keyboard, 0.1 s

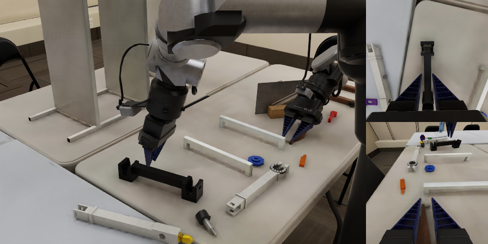R 330 613 1111, -58 47 -67, -76 -1 65, 29. L -83 562 893, -28 95 14, 45 0 89, 29. Camera 640, 0 45 89, 100 0 0

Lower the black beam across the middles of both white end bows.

L> a1 f8 w3 e1 z11
